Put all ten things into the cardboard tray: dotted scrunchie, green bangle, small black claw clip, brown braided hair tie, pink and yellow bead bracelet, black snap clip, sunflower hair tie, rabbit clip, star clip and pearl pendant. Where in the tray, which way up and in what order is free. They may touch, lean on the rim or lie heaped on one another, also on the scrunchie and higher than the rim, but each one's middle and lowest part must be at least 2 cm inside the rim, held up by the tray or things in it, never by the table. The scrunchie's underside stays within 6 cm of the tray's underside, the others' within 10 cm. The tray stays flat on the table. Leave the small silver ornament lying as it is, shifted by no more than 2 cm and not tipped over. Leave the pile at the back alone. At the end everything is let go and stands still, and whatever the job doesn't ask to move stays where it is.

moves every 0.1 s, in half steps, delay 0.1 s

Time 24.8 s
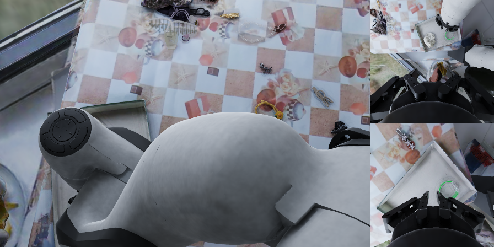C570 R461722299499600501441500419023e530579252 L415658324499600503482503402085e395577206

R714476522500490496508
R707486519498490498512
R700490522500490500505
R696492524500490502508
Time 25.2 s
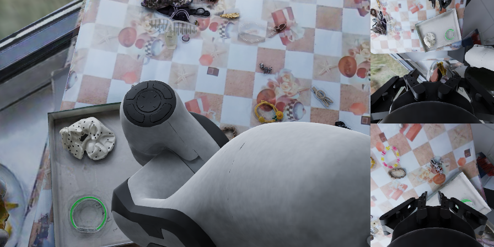C570 R491719306501600500445501416034e540573244 L415658324499600503482503402085e395577206

R692492524502490502500
R680510522502490502506
R665528519500490502500
R618554507500492502500
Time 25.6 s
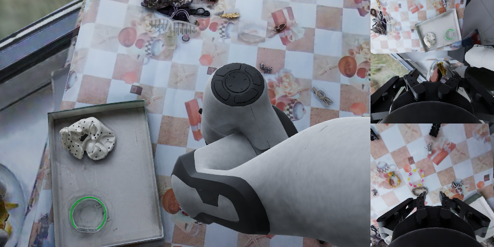C570 R519720314501600501450501414041e546572242 L415658324499600503482503402085e395577206

R574574498498494502500
R531578490498494502500
R509574487496494502500
R501558488
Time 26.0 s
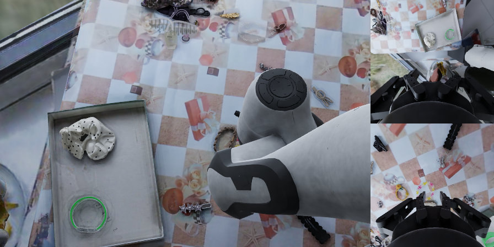C570 R532727315501600502452502412042e549574249 L415658324499600503482503402085e395577206

R501540494
R500522500
R500510502
R500504502
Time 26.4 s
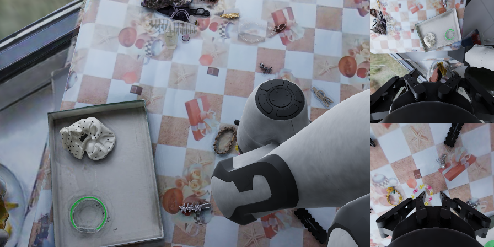C570 R532733314500600501453501412042e549577255 L415658324499600503482503402085e395577206

hold
hold
R502504498
R502504498
R502504498
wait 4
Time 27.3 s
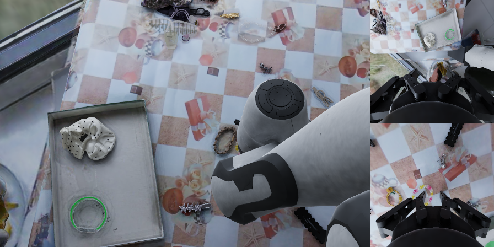C570 R532734314500600500453500412042e549577256 L415658324499600503482503402085e395577206

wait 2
R498502502
R498506502
R500506502
R500506500
R500504500
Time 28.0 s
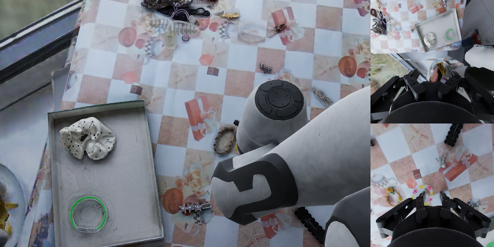C570 R532734314500600501453501412042e549577256 L415658324499600503482503402085e395577206

hold
hold
R500500502500500500460
R500500502500500500460
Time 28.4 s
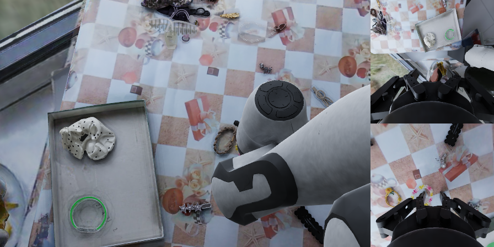C570 R532735314500600500453500412041e549578257 L415658324499600503482503402085e395577206

R500500500500500500460
R500500500500500500475
R500500500500500500490
R500500500500500500491
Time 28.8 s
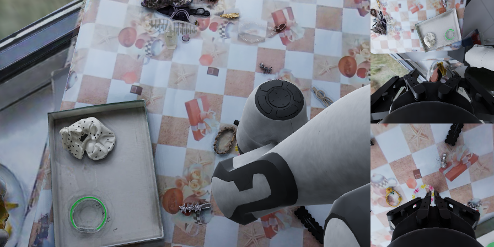C570 R532735314500600501453501412008e549578257 L415658324499600503482503402085e395577206

R500500500500500500491
R500500500500500500491
R500480498
R498458498
R473422489
R451388477
R406388456
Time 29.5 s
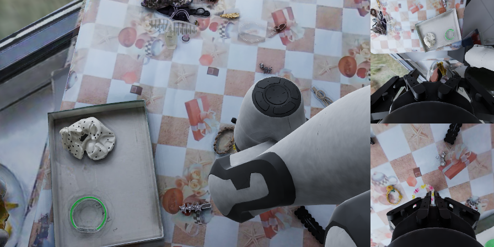C570 R529732314500600500452500412008e549576254 L415658324499600503482503402085e395577206

R376402438
R354434422
R345464409
R345482407
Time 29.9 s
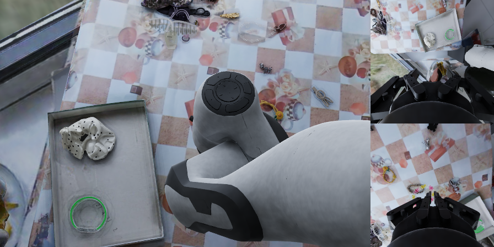C570 R509720309500600502454501411008e544572242 L415658324499600503482503402085e395577206

R347490413
R348490423
R345494433
R342502437
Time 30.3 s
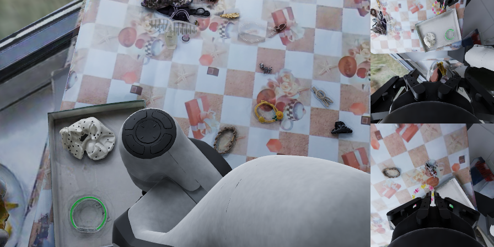C570 R483718296499600503453502412008e539572239 L415658324499600503482503402085e395577206

R340510440494500499491
R359530448494500499491
R378546457494500499491
R420556473494500497491
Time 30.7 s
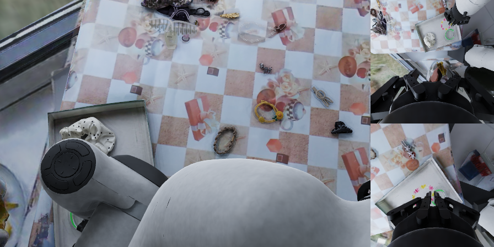C570 R460719286499600503453502412008e532575244 L415658324499600503482503402085e395577206

R452560487494502497491
R480548500
R493532505
R497514506
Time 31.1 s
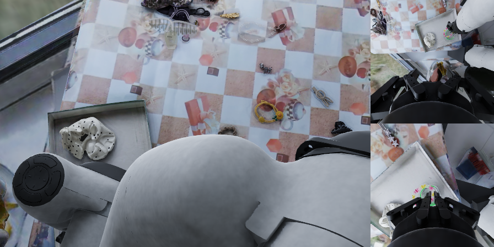C570 R452727283500600500452500412008e525581252 L415658324499600503482503402085e395577206

R496500504
R498496502
hold
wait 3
R500496500500498500517
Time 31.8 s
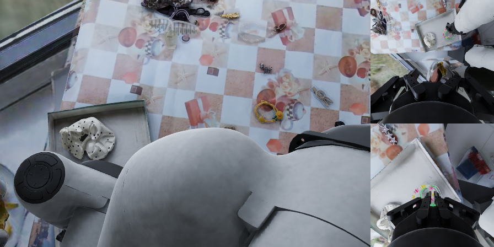C570 R451728284500600500452500412008e524582254 L415658324499600503482503402085e395577206

R500496500500498500517
R500476500500498500517
R502454500500498500507
R521422510
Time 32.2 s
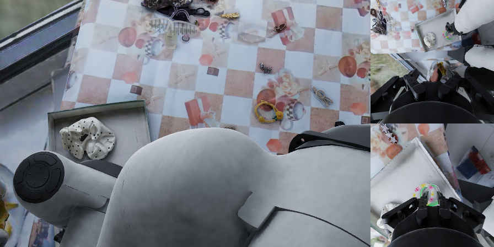C570 R451728284499600500452500412025e525582253 L415658324499600503482503402085e395577206

R544394519500500498500
R596404547
R641428569502502498500
R676462577500504498500
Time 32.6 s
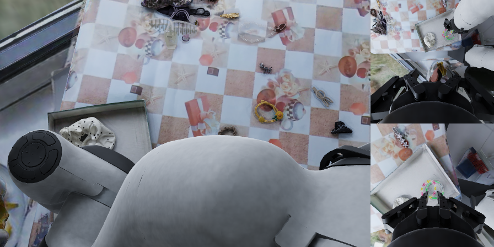C570 R454717290499600500452500412025e530578248 L415658324499600503482503402085e395577206

R692484577498506498500
R692494577498506500500
R684494576500506502500
R676492577500506502500
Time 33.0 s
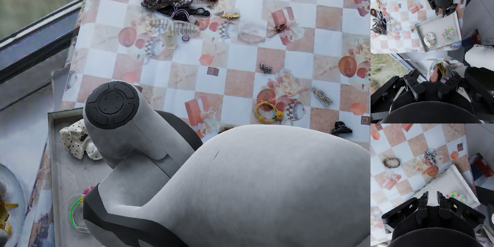C570 R480715305501600500450500414025e538574244 L415658324499600503482503402085e395577206

R672488575500506502500
R668488576500506502500
R666488576500506504500
R662488576500506504500
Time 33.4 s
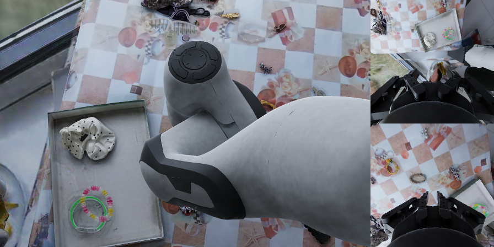C570 R506716320502600500447501415025e544573245 L415658324499600503482503402085e395577206

R656486581500506504500
R642500578501506506500
R627518576498504504500
R582554551496502504500
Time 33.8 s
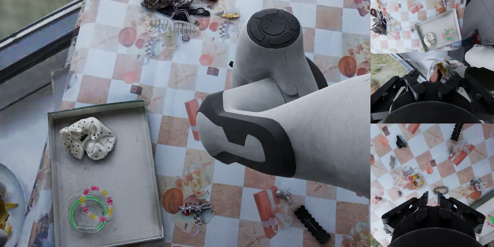C570 R532714333502600502443503418025e550574248 L415658324499600503482503402085e395577206

R544584533494500505500
R512588517496498504500
R499578508
R496554504
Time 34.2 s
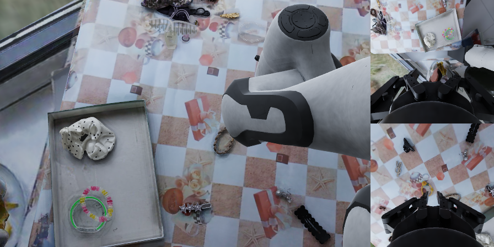C570 R540723338501600500442501418025e553578257 L415658324499600503482503402085e395577206

R499532506
R501512506
R501502506
R502498504
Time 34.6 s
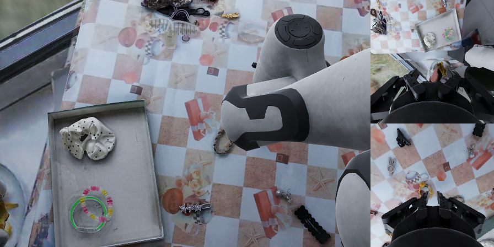C570 R540729338500600499443500418025e553581263 L415658324499600503482503402085e395577206

hold
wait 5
R500516504
R501530510500496500500
R501542508
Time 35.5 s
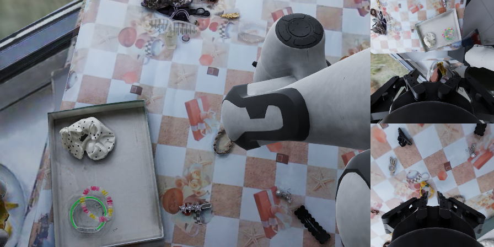C570 R540729339500600500443501418025e553581263 L415658324499600503482503402085e395577206

R501550506500494500500
R499540506
R497526506
R496508500
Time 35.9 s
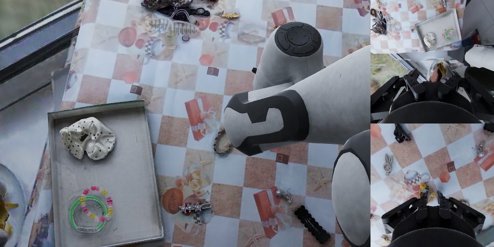C570 R541735339500600501445501417026e554584267 L415658324499600503482503402085e395577206

R500500500
hold
R500498500
R500496498
R500494498
R500492496
R500492496
R500492496500500500474
R500490496500500500474
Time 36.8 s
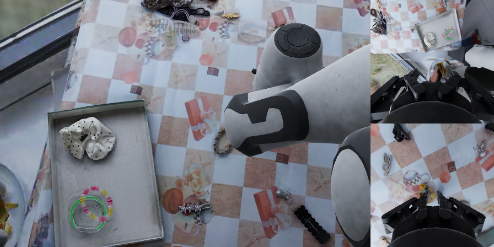C570 R541735339500600501445501416025e554584268 L415658324499600503482503402085e395577206

R500490498500500500476
R502492498500500500489
R502492498500500500489
R502492498500500500489
R502492498
R502492496
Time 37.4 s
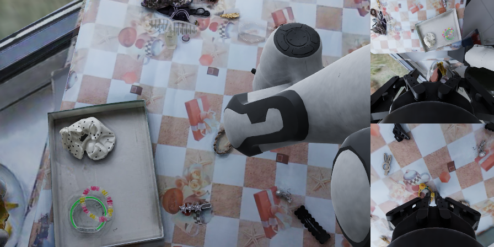C570 R540735339500600501445501416011e554584267 L415658324499600503482503402085e395577206

R502494496
R501496494
R501498492
R499500492
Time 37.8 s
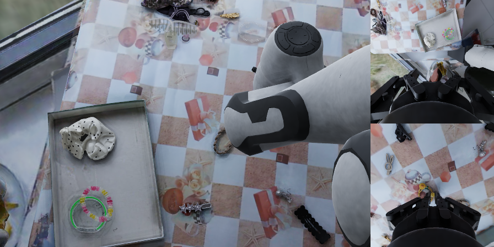C570 R541734339501600501445501416011e554584267 L415658324499600503482503402085e395577206

R499500492
R499500494
hold
hold
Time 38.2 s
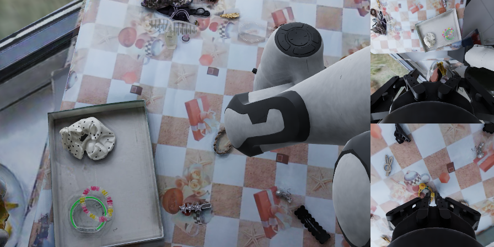C570 R541734338501600501445501416011e554583266 L415658324499600503482503402085e395577206

hold
hold
R498478500
R498456500
R483416496500486500490
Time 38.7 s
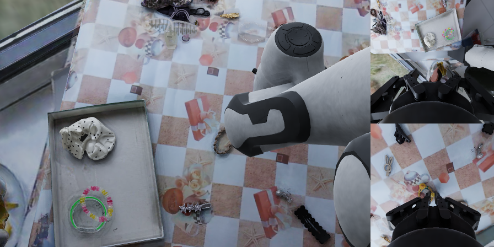C570 R541733338501600500445501416011e554583265 L415658324499600503482503402085e395577206

R467384490500472500490
R418394471500444502490
R376418454502424502490
R350458441500406502490
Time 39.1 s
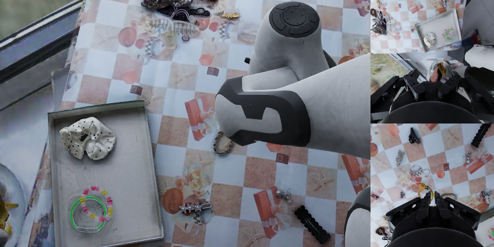C570 R534719337501600500462500407011e552577256 L415658324499600503482503402085e395577206

R342488435500398500490
R346504441498394500490
R353508450498392500490
R360506458500390500490
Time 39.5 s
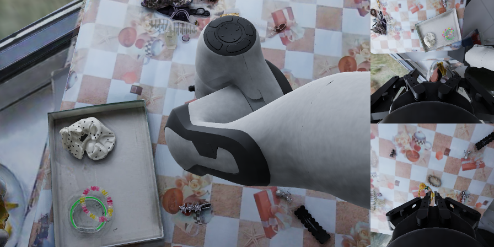C570 R510715327500600500515500401011e547574249 L415658324499600503482503402085e395577206

R365506463500388500490
R361508467500388500490
R356510470500388500490
R342512472498388500490
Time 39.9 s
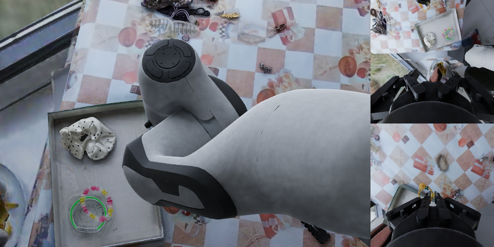C570 R491714318501600501568500426011e543574248 L415658324499600503482503402085e395577206

R332516471496388500490
R319522468494390503490
R309528467494394503490
R332558475494412503490
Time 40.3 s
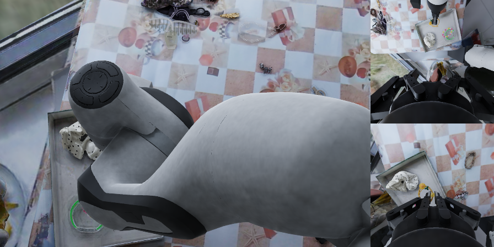C570 R469713310502600502597499477011e538577252 L415658324499600503482503402085e395577206

R359588482494430503490
R405602497494458503490
R443604509492478503490
R466586520494490503490
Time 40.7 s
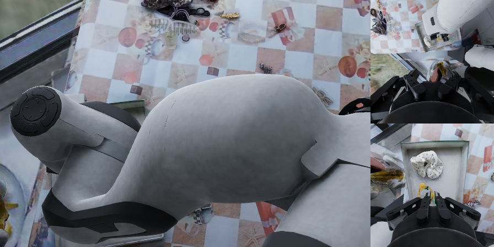C570 R452720304502600501599498511011e532583261 L415658324499600503482503402085e395577206

R474564523498496504490e469548548
R474542521
R472528517
R471520513
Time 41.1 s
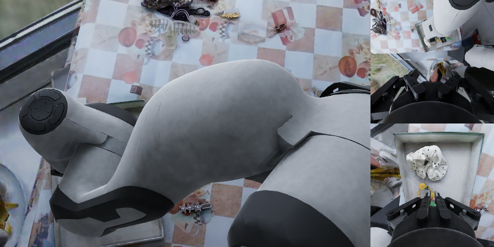C570 R452727305501600499599499513011e530588267 L415658324499600503482503402085e395577206

R473520513
R475520513
R478520515
R479520510
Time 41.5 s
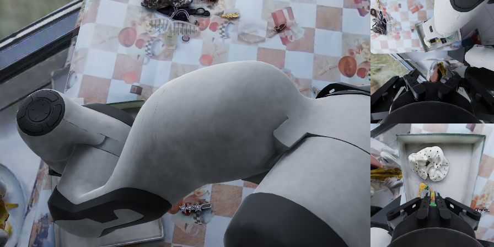C570 R451727306501600500599499514011e529589267 L415658324499600503482503402085e395577206

R485518506
R490514503
R494506503
R498500502
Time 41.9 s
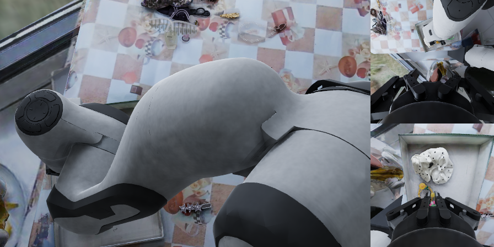C570 R448730307500600500599500515011e528591269 L415658324499600503482503402085e395577206

R500494500
R502492498
R504494498
R504494498
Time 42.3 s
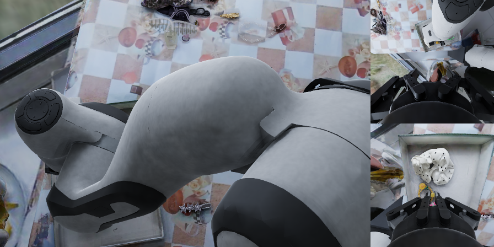C570 R448730307500600500599500514011e528592270 L415658324499600503482503402085e395577206

R504494498
R504494498
R504494498
R504494498
R504494498
R504494498
R506496497
R506496497
R507498495
